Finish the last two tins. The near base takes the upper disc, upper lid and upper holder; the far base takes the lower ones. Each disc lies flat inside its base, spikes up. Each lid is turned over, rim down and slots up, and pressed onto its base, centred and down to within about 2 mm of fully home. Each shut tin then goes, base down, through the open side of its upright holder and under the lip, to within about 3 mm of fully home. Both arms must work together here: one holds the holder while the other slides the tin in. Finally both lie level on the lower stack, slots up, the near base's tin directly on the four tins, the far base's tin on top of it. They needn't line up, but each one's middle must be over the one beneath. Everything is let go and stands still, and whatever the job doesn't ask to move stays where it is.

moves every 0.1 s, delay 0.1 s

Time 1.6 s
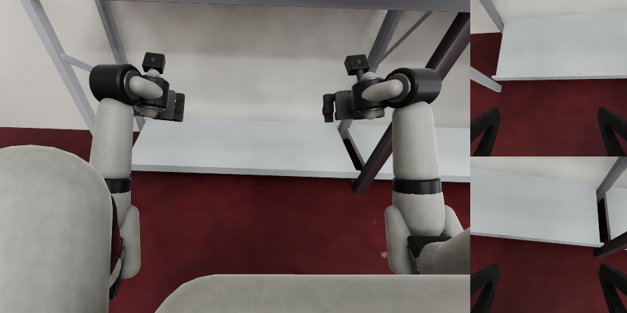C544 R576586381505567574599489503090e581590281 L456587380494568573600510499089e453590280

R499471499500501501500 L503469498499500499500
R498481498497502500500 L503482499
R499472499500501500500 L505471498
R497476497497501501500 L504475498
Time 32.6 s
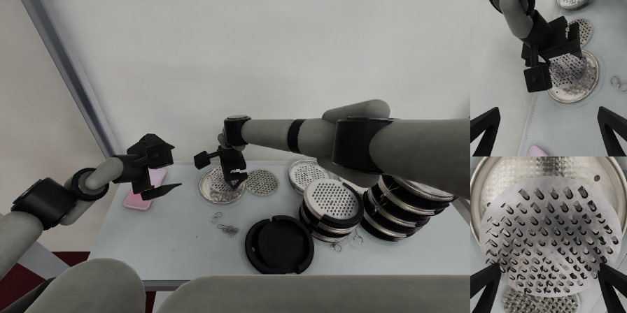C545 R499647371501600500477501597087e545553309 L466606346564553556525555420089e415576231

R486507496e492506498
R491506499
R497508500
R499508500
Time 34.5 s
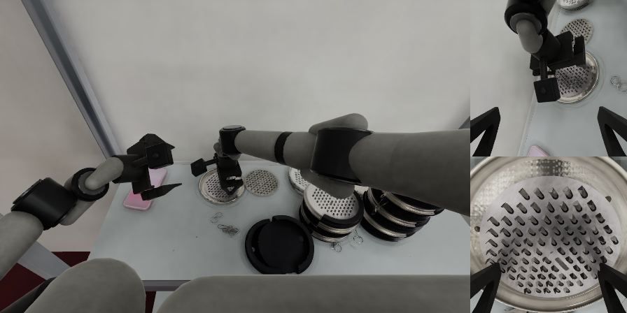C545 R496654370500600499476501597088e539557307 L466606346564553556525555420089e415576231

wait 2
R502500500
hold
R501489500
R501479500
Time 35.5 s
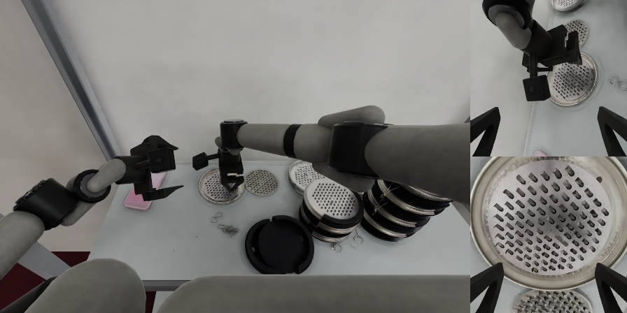C545 R499649369500600499489501599081e546554308 L468606345565552555517560422087e414575232

R525490499502518499490 L508497501510508506490
R523490499501519499493 L507496501510508506495
R523490500501519500489 L508497501510509507492
R523490499501519500493 L507498502510509507495
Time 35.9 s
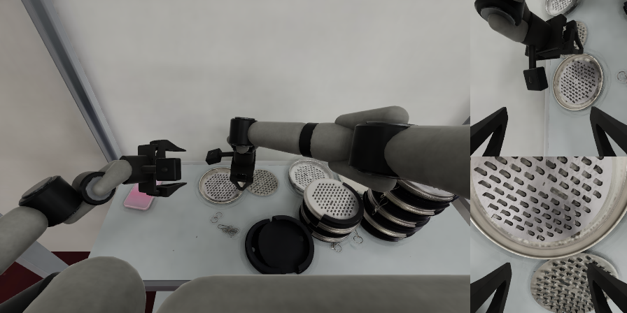C545 R509646368501600501516499599066e553555309 L471606345567551554502571429074e412572234

R523492497501519500489 L508496502510509507492
R523494495500519500493 L508496501510508507495e497494509
R523495494500519500489 L508496501510508506492e497493509
R523494495500519499493 L508496501510509506495
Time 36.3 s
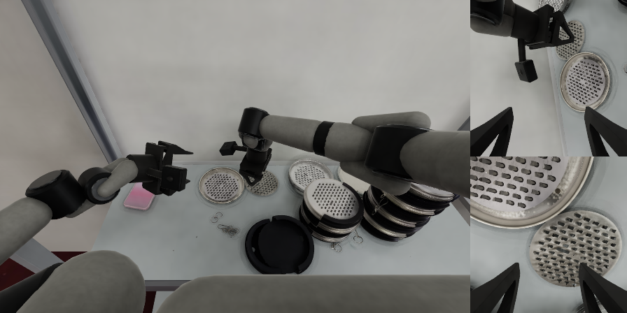C545 R518643368502600502542497591051e560557308 L475606345569551552487579440064e411569239

R523495494500518499490 L508496501510509507492
R521495494500518500494 L507496501510509507495
R522495493500519501489 L509496500510509506492
R523496493499519500493 L508496501510509506495
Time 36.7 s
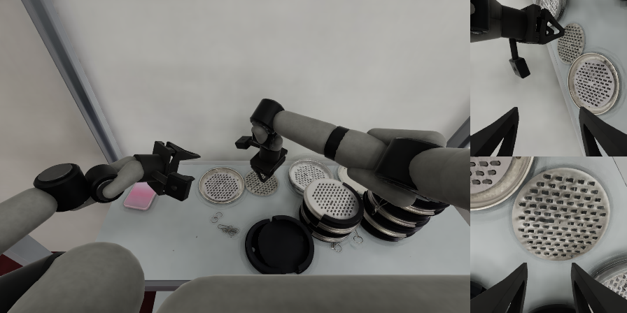C545 R527641367503600504565495576037e566563306 L478606345570550550473584453054e409565243

R523497492499518500489e513509495 L508495501510509506492
R523495493499518500493 L507495502511509507495
R529497500500515500493 L504495502507505504500
R529502503500509499500 L501495502503502501500
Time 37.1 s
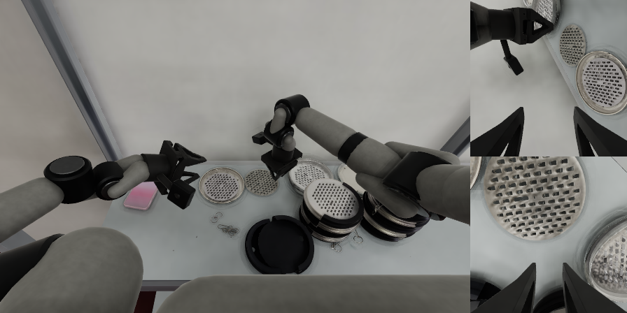C545 R536639366503600504582495557023e571568304 L481606345572550548462586467045e408560248

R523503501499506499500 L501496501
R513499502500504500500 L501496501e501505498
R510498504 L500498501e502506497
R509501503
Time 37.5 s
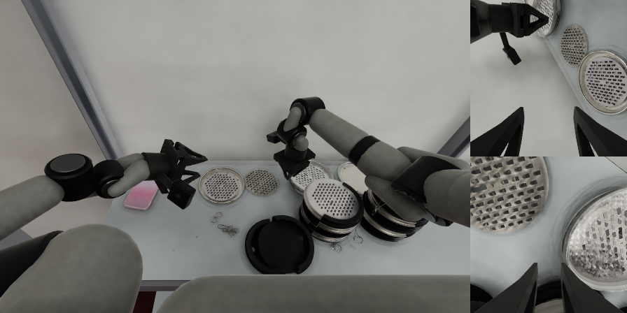C545 R545640367505600503586494550021e574569303 L482605345572550548461587469045e408560248

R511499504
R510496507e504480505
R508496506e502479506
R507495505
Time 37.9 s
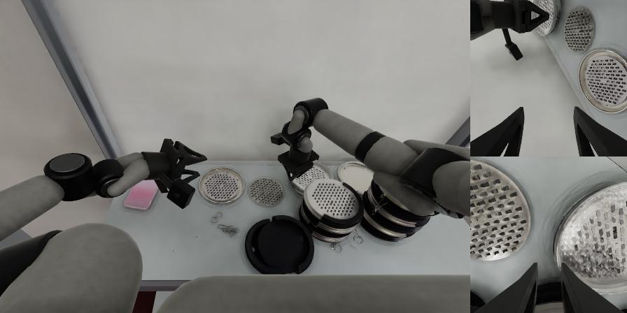C545 R548642368505600502586494550021e576565304 L482605345572550548460587469045e408561248

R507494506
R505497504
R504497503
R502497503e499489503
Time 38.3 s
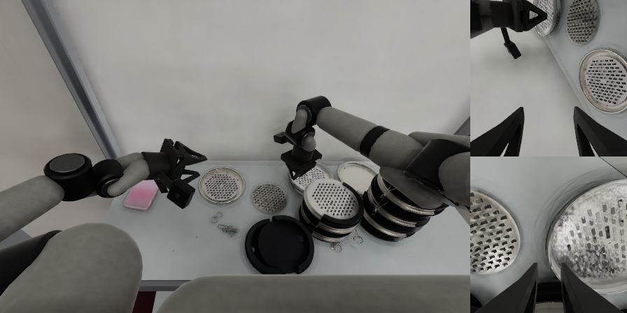C545 R550642369504600502587495550021e576561305 L482605345572550548460587469045e408561248

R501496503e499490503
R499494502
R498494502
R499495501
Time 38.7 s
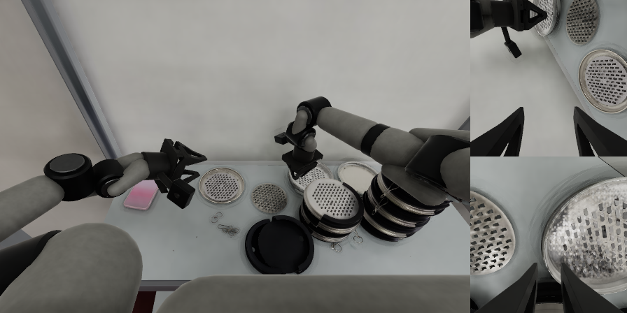C545 R551642369505600502586494550021e576560305 L482605345572550548460587469045e408561248

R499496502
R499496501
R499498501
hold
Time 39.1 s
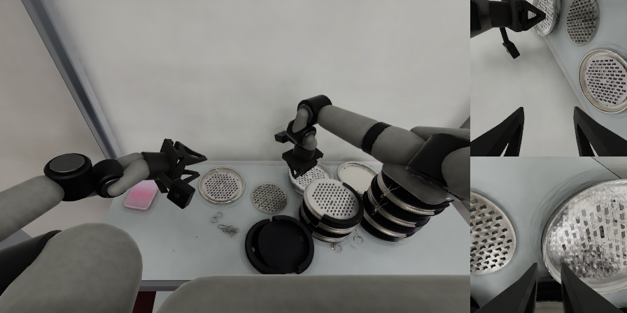C545 R551641369505600503586495550021e576559305 L482605345572550548460586469045e408561248

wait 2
R500507498
R500514497
R501517496
R500517493e495499501
R499514496e494496502
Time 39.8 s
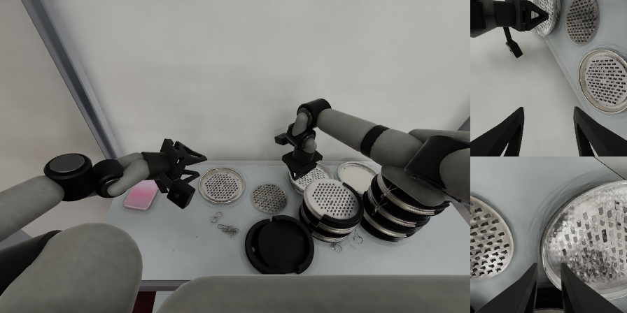C545 R551645369505600503586494550021e576560305 L482605345572550548460586469045e408561248

R500508500
R499503504
R500506502
R501508500
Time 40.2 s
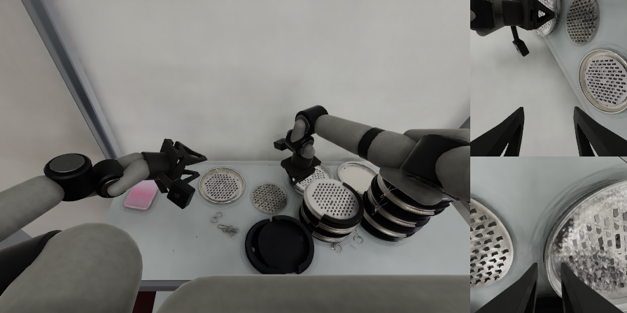C545 R551648369504600502587495550021e574560306 L482605345572550548460586469045e408561248

R500509499
R500506499e494496502
R500505498e496496502
hold
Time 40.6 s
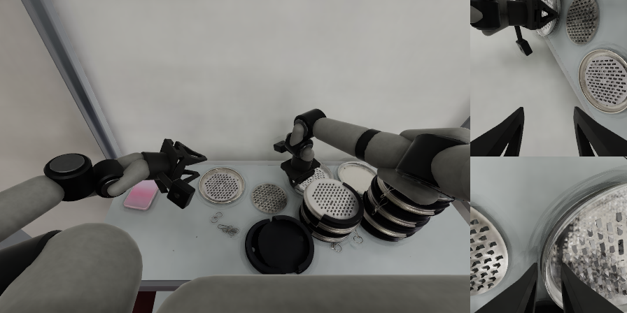C545 R552651368505600502586494550021e573560306 L482605345572550548460586469045e408561248

R498498502500500501480
R498499501500500501480
R499500501500500500493
R500500500500500500494
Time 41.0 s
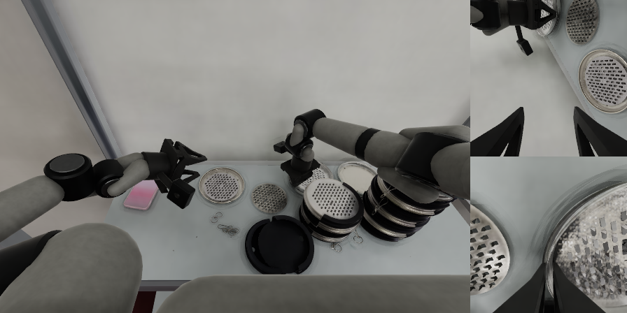C545 R551651368504600502586495550007e572559306 L482605345572550548460586469045e408561248

R500500500500500500494
R500500500500500500494
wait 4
R500495501 L503501501
R499491502 L506502503
R499488502 L506502506
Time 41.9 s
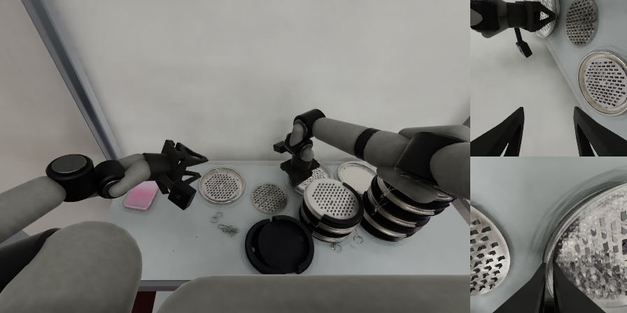C545 R551651369504600502586495550007e572559306 L483606345573550547460586469045e408561248

R498485503 L505499509
R484485501 L504499507
R472485500 L504499506
R461487498e483495505 L504501505
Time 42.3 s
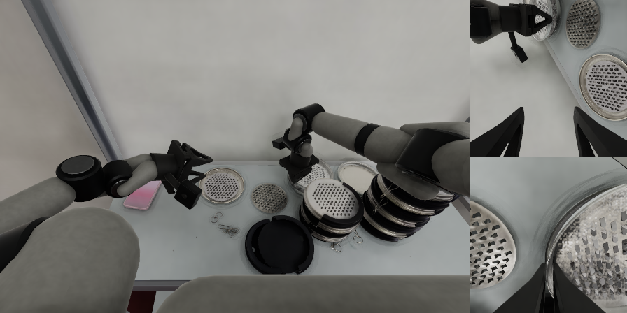C545 R549647369505600502587494549007e571558307 L485607347573550547460586469045e410565250

R470492496e486492504 L502500504
R476490497500495502494 L503500504
R477486498501491502494 L504502505
R477487496501491502494 L504502504
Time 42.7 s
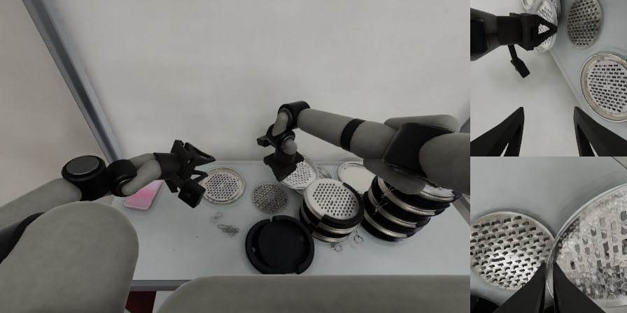C545 R535643367502600502584497555007e567556308 L487609348572550547460586469045e411567250

R481488494501488504494 L501498504
R487488492500484505494e510481499 L499498502
R492488494501482505494e513477499
R495485499503483505494
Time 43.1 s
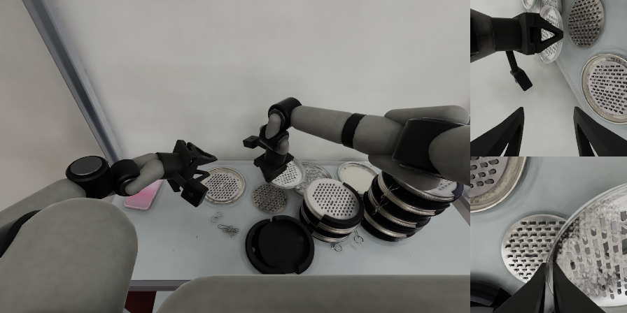C545 R527641364495600501572503569007e569552308 L487608349572550548460586469045e411569251

R495486498503483506494
R496489494502482505494
R499490494502482505494
R498488496502482505494
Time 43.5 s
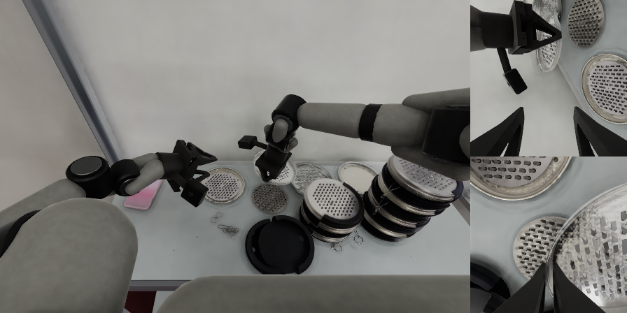C545 R524637361485599501552506585007e575545307 L487608349572550548460586469045e411569251

R499489496501482505495
R498489495501482505494
R498489494502482505494
R498490493502483506494
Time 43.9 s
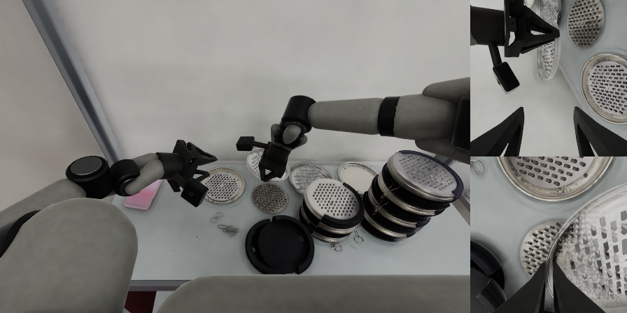C545 R523634359477597498527508596007e579539305 L487608349572550548460586469045e411569251

R498490494501483506494
R499491493501482505495
R498490493502482505494
R497490493501482505494
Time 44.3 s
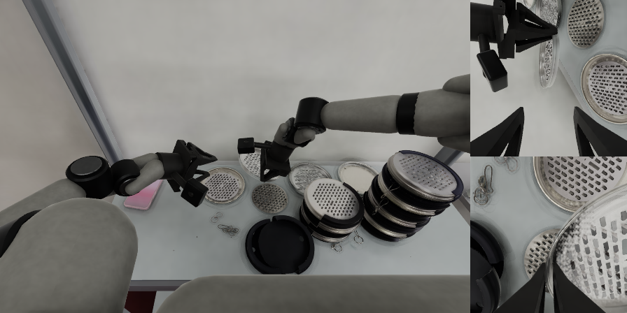C545 R521631356470595493501508600007e583535303 L487608349572550548460586469045e411569251

R498491493501483505495
R498491493501483506494e510499495
R500492493501483505494e510501495
R498492493501483506494
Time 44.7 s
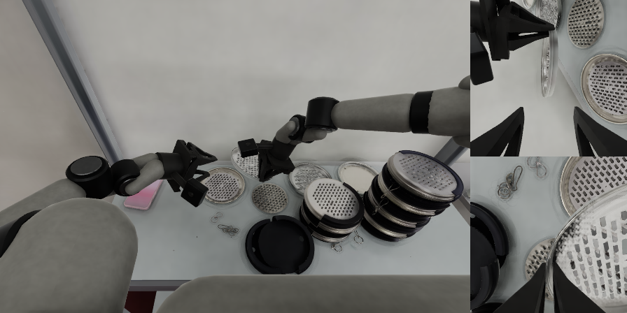C545 R520627354465593486475505597007e586534301 L487608349572550548460586469045e411569251

R495493491501482507495
R496493493501483506495
R499494495500485505494
R499494496500487505494
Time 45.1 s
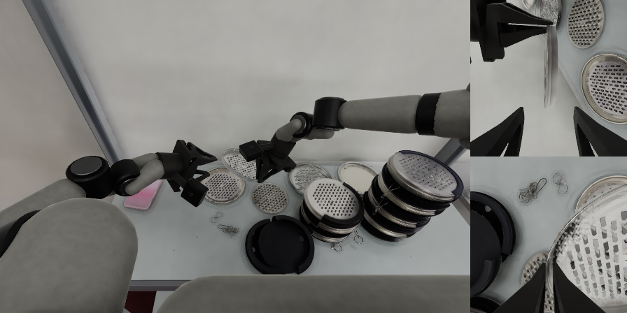C545 R518625350462590477450501587007e587535300 L487608349572550548460586469045e411569251

R499495497501490504495
R498495496501490504495
R498495496500488504495
R498495496500489504494
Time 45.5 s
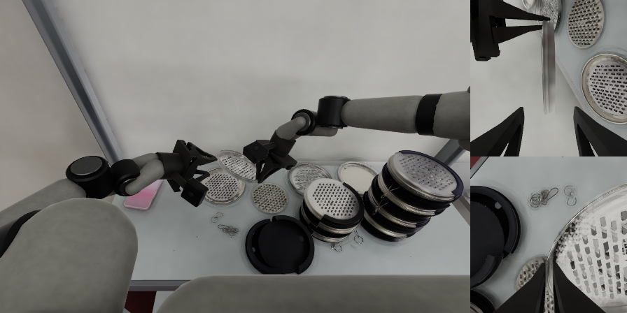C545 R517622348461588471436497577007e587536301 L487608349572550548460586469045e411569251

R497498498500495502494
R497499499
hold
hold
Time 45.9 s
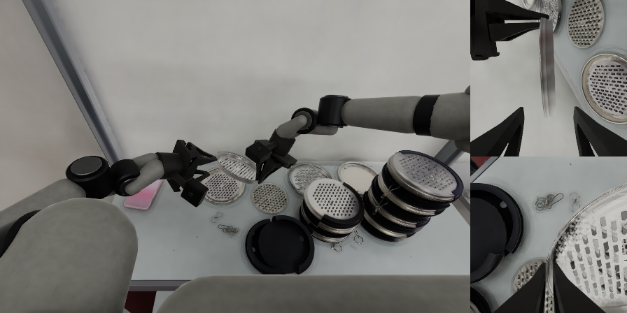C545 R517622347461587469430495572007e587537301 L487608349572550548460586469045e412569251

hold
L505502503499499500493
L509505506498498500493
L511507506
L505502505
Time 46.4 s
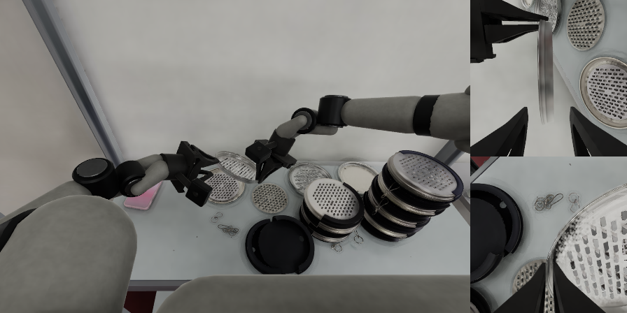C545 R517622347461587469431495572007e587537301 L489610349572551548461586467038e413571251

L504501504500500501492
L505503504499500501492
L506504504
L505503504499499500500
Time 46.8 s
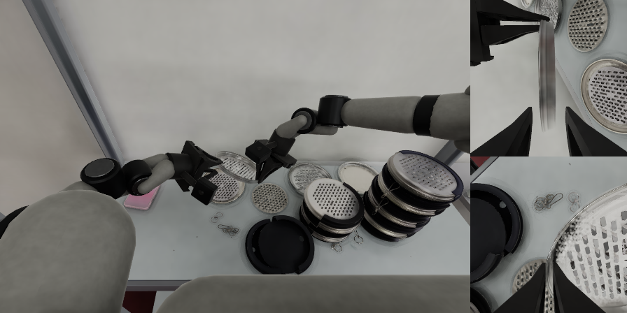C545 R517622347461587469431495572007e587537301 L492611351572551548461586466030e415574253

L506503504
L505503503
L502502502499500501470
L501501501499500501470
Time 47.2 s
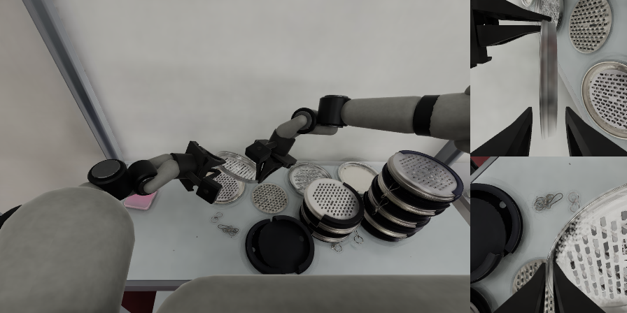C545 R517622347461587469431495572007e587537301 L493612352571551548462586465023e416576254

L501501500500500501484
L501501500500500500487
L501501500500500500487
L500500500500500500487
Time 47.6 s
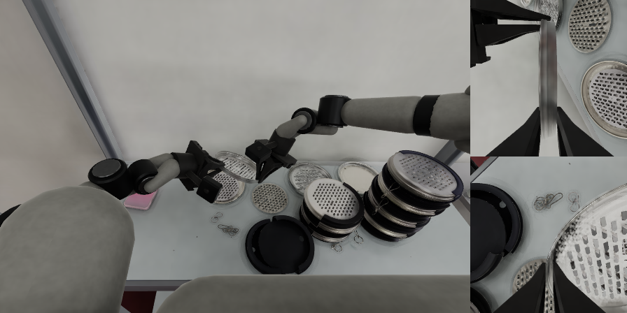C545 R517622347461587469431495572007e587537301 L493612352571552548461585465014e416577254

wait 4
R500499500500500501514
R500499500500500501513
R500499500500499500510
hold
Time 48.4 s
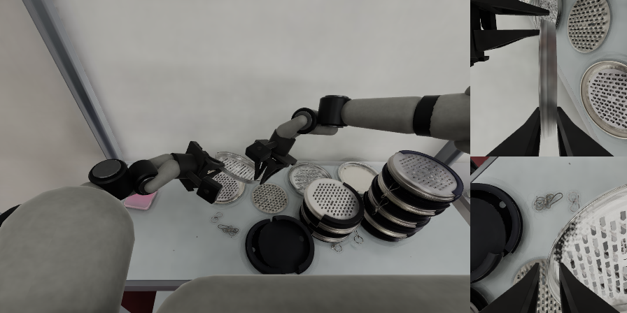C545 R517622347461587469431495572018e587537301 L493613352571552548461585465014e416577254

hold
hold
R505488504
R510477508
R522476510 L496496497
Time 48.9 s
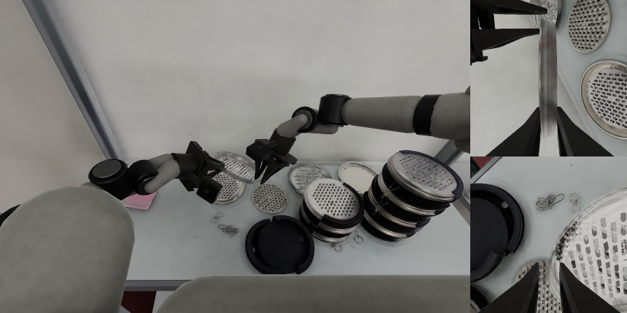C545 R517620347462586467430496571018e588537301 L493613352571552548461585465014e416576254

R533481509 L491492494
R537488506 L489489492
R516496508499509500500 L494496493482488489490
R494501511499516501500 L499500495466476478490
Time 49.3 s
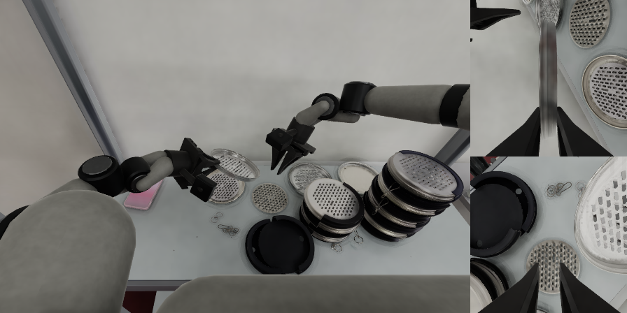C545 R529614351461587468431496573018e591533298 L490609352571551549465585461014e414573252

R481505510500518502508 L501503494459473474490
R479507506499516502508 L501504495460473474490e497495497
R480507507499517502509 L502502496460473474490e499496500
R481507507498517502505 L502500497461473474490
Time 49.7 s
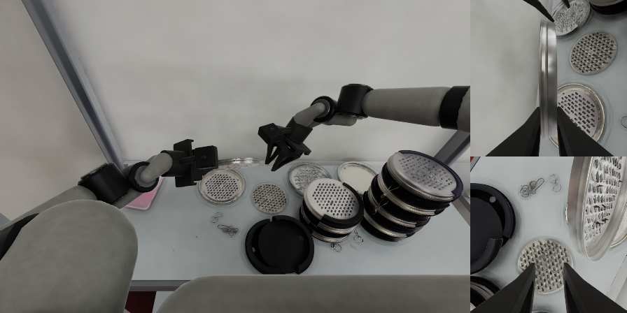C545 R524616356453586479452495588026e591533298 L489610351570552548518553417014e413572250

R481509505498517502507 L502497499462473474490
R481510505498517502505 L502494502462472474490
R481510505498517502507e498512503 L504493501462472473490
R481510505498517502505e497514503 L503492503463471473490e524532508
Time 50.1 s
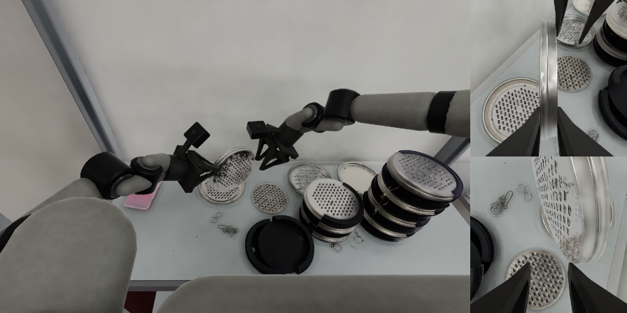C545 R517619360447584490475496597035e590536299 L489612349571554546561488421014e416577250

R480509506498517502507 L499501504475478479490e520525500
R480507507498517502505 L496506505488486484490
R479506507499517502506 L495510503492488486490
R479507506499516502500 L497514499491489485490
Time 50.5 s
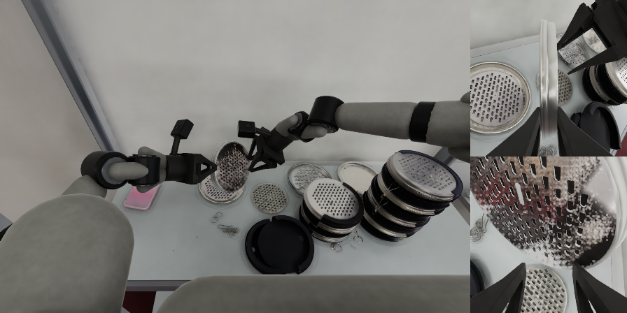C545 R511623364444583502501498600043e588541301 L488613351571550550571449450014e423587250

R479507506498516502507 L497514500491489485490
R479506508498517502505 L497512500491488484490
R486504504499510502500 L497512500491488484490
R494502500500503501500 L497513500491488484490
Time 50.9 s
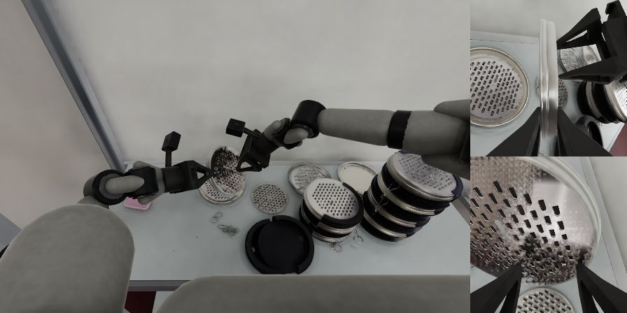C545 R504626367444582513523500597049e584546303 L486619351571543556566431469014e429594245

L496512501491488485490
L493514502491487486490
L493514502491487486490
L493514501491488486490
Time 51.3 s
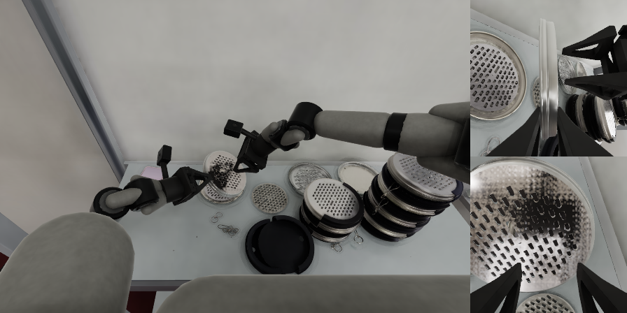C545 R503626367444582514524500597049e584547303 L484624352570536562554417487014e435600241

L492513502491488486490
L492514503491487486490
L493513502491488487490
L494512500492490489490
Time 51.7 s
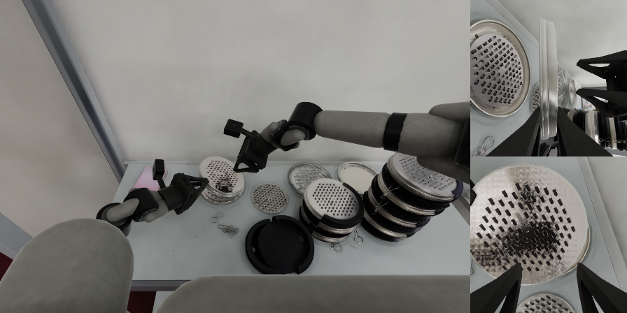C545 R503626367444582514524500597049e584547303 L482630352565531569538408505014e441603239

L495509500494492491490e502500494
L496505501497494494490e496497496
L499505499497496495490
L497507499496495494490
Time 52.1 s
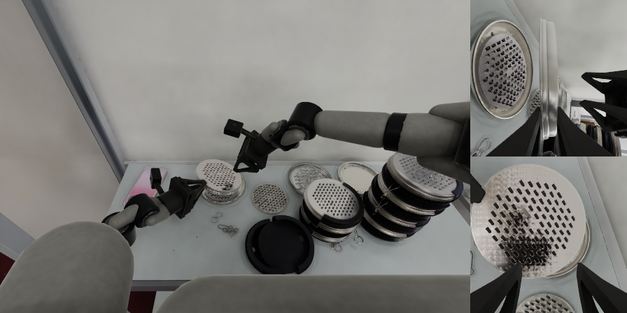C545 R503626367444582514524500597049e584547303 L480632353562528574527405514014e443604237

L497509499495494493490
L497509499494494493490e498498496
L499506499496495494490e493495498
L499503498498498498490
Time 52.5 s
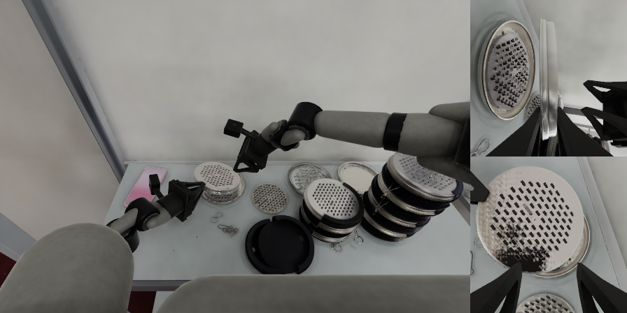C545 R503626367444582514524500597049e584547303 L479635354559527576518404520014e444605236

L498502499
hold
hold
hold
hold
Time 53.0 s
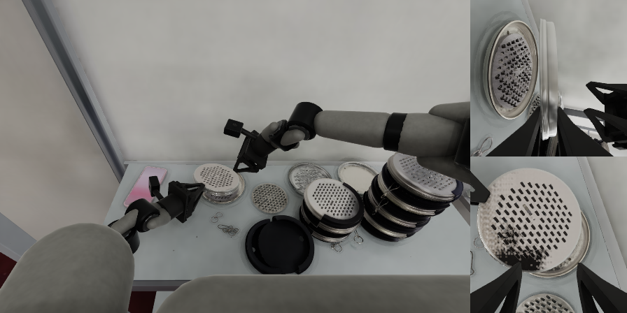C545 R503626367444582514524500597049e584547303 L479635353558528576518404522014e442604236

L506502505
L511503510
L509501511
L505495514e494496513
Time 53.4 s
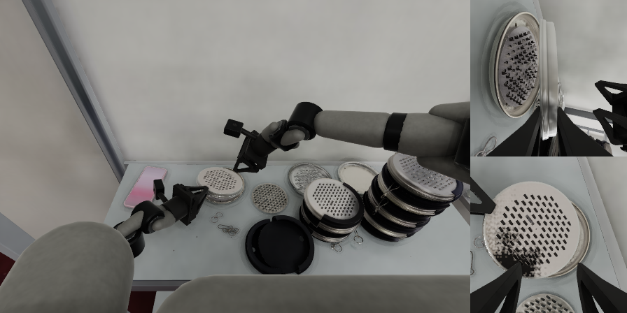C545 R503626367444582514524500597049e584547303 L482639354559529575517404524014e443604237

L506497512e492494512
L506499509
L502499509
L504497508
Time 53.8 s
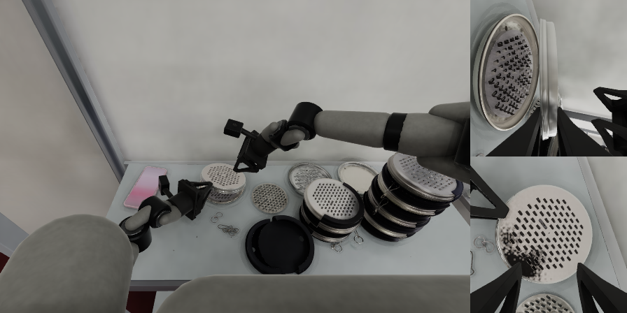C545 R503626367444582514524500597049e584547303 L484639358558529576516404524014e441603241

L501499505e493494506
L499500503e490493504
L497501500
L496501500
